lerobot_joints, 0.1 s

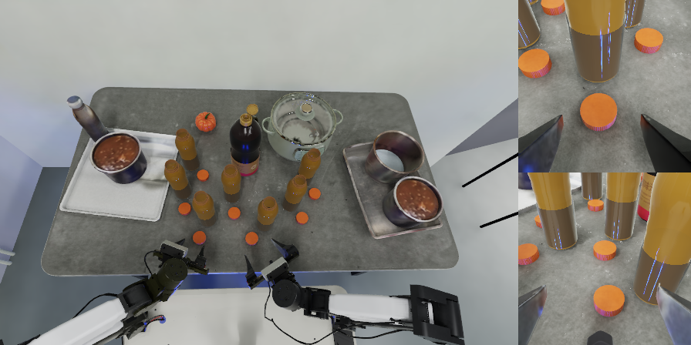R joints 78 65 13 23 43 19, 179 -55 96, 79 48 -38, 52 -86 0, 88. L joints -55 45 13 -9 -26 -21, 202 149 66, 74 -29 -61, -36 -93 0, 61. Camera 6 0 949, 45 -6 -89, -3 -100 5
{"right_j1.pos": 77.8, "right_j2.pos": 65.1, "right_j3.pos": 13.1, "right_j4.pos": 23.5, "right_j5.pos": 43.1, "right_j6.pos": 19.2, "right_grip.pos": 99, "left_j1.pos": -54.9, "left_j2.pos": 45.1, "left_j3.pos": 13.0, "left_j4.pos": -9.0, "left_j5.pos": -26.5, "left_j6.pos": -20.6, "left_grip.pos": 69}

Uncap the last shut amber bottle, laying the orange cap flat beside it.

{"right_j1.pos": 77.8, "right_j2.pos": 65.1, "right_j3.pos": 13.1, "right_j4.pos": 23.5, "right_j5.pos": 43.1, "right_j6.pos": 19.2, "right_grip.pos": 100, "left_j1.pos": -55.4, "left_j2.pos": 45.4, "left_j3.pos": 13.0, "left_j4.pos": -9.6, "left_j5.pos": -27.2, "left_j6.pos": -21.7, "left_grip.pos": 70}
